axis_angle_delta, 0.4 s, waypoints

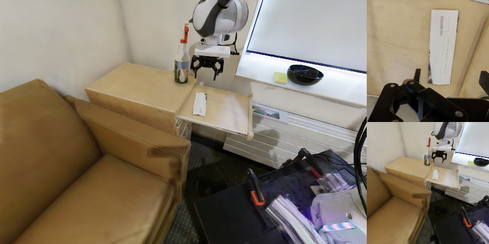R 656 62 129, 0 0 -100, 48 88 0, 88. Camera 64 412 486, 66 -28 -70, -35 -94 4

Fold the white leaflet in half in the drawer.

position: 0.2 0.0 0.0; rotation: -0.88 -0.23 0.42 0.1
